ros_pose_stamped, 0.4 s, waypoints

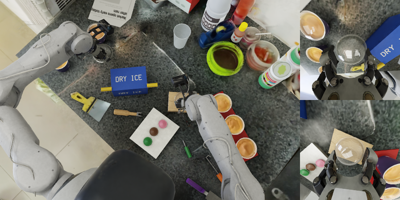R 521 26 54, 23 30 -92, 79 -61 0, 83. L 480 446 124, 30 -6 -95, -18 -98 1, 83. Camera 182 -13 1174, 22 15 -97, 56 -83 0
right_pose: {position: {x: 0.5213, y: 0.0256, z: 0.0536}, orientation: {x: -0.880, y: -0.434, z: -0.175, w: 0.085}}
right_gripper: {position: 0.0831}
left_pose: {position: {x: 0.4804, y: 0.4455, z: 0.1238}, orientation: {x: 0.984, y: -0.090, z: 0.155, w: 0.017}}
left_gripper: {position: 0.0827}

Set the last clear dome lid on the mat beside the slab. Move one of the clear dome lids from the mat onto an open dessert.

right_pose: {position: {x: 0.5215, y: 0.0256, z: 0.0538}, orientation: {x: -0.880, y: -0.434, z: -0.174, w: 0.085}}
right_gripper: {position: 0.0771}
left_pose: {position: {x: 0.4669, y: 0.5900, z: 0.1158}, orientation: {x: 0.988, y: -0.016, z: 0.154, w: 0.005}}
left_gripper: {position: 0.0759}
